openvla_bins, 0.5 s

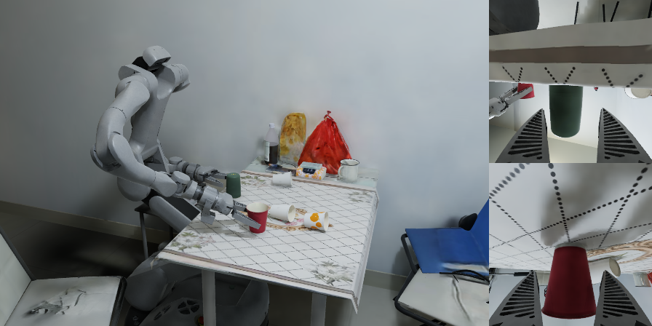R 44 217 1765, 89 40 23, -9 -34 94, 116. L -76 88 2123, 82 21 -53, 57 -25 78, 98. Camera 868, 0 -94 -34

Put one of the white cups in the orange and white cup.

118 109 121 125 132 134 251 146 90 159 132 97 159 218
